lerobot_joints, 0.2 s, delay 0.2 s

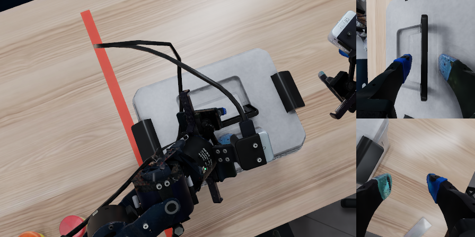R joints 27 94 -61 95 69 13 -16, 288 -327 178, 56 15 -82, 45 -88 14, 44. L joints -35 -10 70 96 -5 -21 48, 264 -134 173, 39 -63 -67, -85 3 -52, 35. Camera 134 -7 817, 25 -10 -96, -37 -93 0
{"right_j1.pos": 26.9, "right_j2.pos": 93.6, "right_j3.pos": -60.6, "right_j4.pos": 94.5, "right_j5.pos": 69.1, "right_j6.pos": 12.7, "right_j7.pos": -16.3, "right_grip.pos": 48, "left_j1.pos": -35.4, "left_j2.pos": -9.6, "left_j3.pos": 70.3, "left_j4.pos": 96.2, "left_j5.pos": -4.6, "left_j6.pos": -21.4, "left_j7.pos": 48.2, "left_grip.pos": 38}

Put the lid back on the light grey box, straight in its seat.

{"right_j1.pos": 26.9, "right_j2.pos": 93.6, "right_j3.pos": -60.6, "right_j4.pos": 94.5, "right_j5.pos": 69.1, "right_j6.pos": 12.7, "right_j7.pos": -16.3, "right_grip.pos": 47, "left_j1.pos": -35.4, "left_j2.pos": -19.9, "left_j3.pos": 64.6, "left_j4.pos": 114.4, "left_j5.pos": -13.8, "left_j6.pos": -24.4, "left_j7.pos": 58.4, "left_grip.pos": 40}
